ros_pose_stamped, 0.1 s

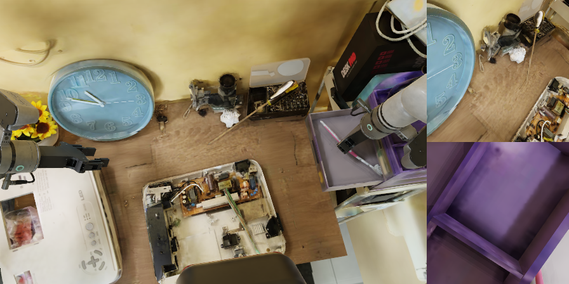R 348 -335 170, 10 8 -99, -55 83 1, 7. L 374 221 252, 16 -58 -80, -70 -64 32, 44. Camera 109 12 962, 34 -5 -94, -16 -99 0
right_pose: {position: {x: 0.3477, y: -0.3352, z: 0.1702}, orientation: {x: -0.289, y: 0.955, z: 0.022, w: 0.061}}
right_gripper: {position: 0.0066}
left_pose: {position: {x: 0.3745, y: 0.2206, z: 0.2524}, orientation: {x: 0.885, y: -0.340, z: 0.190, w: 0.256}}
left_gripper: {position: 0.0435}

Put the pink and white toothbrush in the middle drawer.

right_pose: {position: {x: 0.3498, y: -0.3325, z: 0.1649}, orientation: {x: -0.293, y: 0.955, z: 0.017, w: 0.045}}
right_gripper: {position: 0.0000}
left_pose: {position: {x: 0.3745, y: 0.2206, z: 0.2524}, orientation: {x: 0.885, y: -0.341, z: 0.189, w: 0.256}}
left_gripper: {position: 0.0440}
